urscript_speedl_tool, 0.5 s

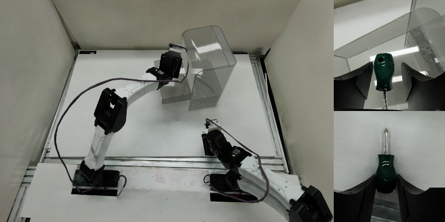R 194 891 292, -15 76 64, 97 -1 24, 34. L 10 769 667, 13 49 86, 97 11 -21, 49. Camera 913, -1 88 47, 100 1 0

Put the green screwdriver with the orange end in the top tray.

speedl(in_tool([0.201, -0.073, -0.095, -0.08, 0.13, 0.07]), a=5) # right
rq_move(210) # right
speedl(in_tool([0.080, -0.025, -0.091, -0.68, -0.02, 0.29]), a=5) # left
rq_move(111) # left
